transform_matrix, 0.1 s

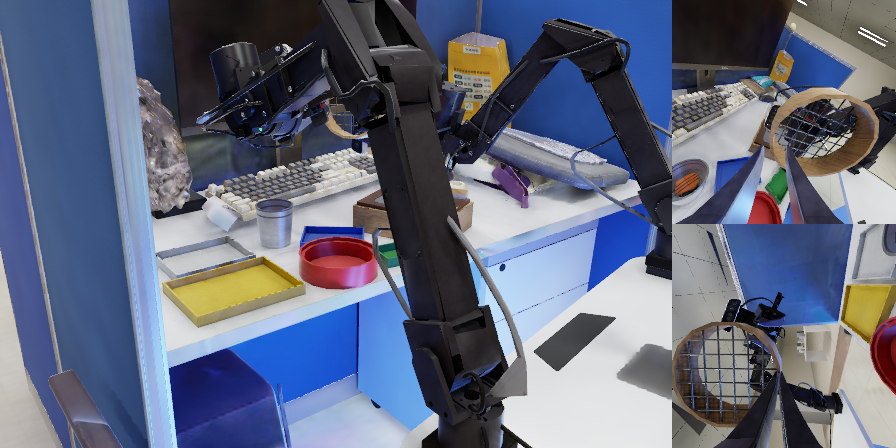R 414 -12 211, 13 98 11, -10 13 -99, 4. L 457 45 249, 20 -97 -15, -86 -25 45, 25. Camera -255 759 450, 64 -68 -36, -73 -69 0
right matrix: 0.986 -0.103 0.132 0.414 -0.118 0.128 0.985 -0.012 -0.118 -0.986 0.114 0.211; gripper: 0.004
left matrix: 0.470 -0.859 0.203 0.457 -0.036 -0.249 -0.968 0.045 0.882 0.448 -0.148 0.249; gripper: 0.025

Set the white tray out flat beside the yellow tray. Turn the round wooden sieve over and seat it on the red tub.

right matrix: 0.986 -0.104 0.132 0.414 -0.118 0.128 0.985 -0.012 -0.119 -0.986 0.114 0.211; gripper: 0.000
left matrix: 0.469 -0.857 0.214 0.461 -0.035 -0.260 -0.965 0.036 0.883 0.445 -0.152 0.247; gripper: 0.026
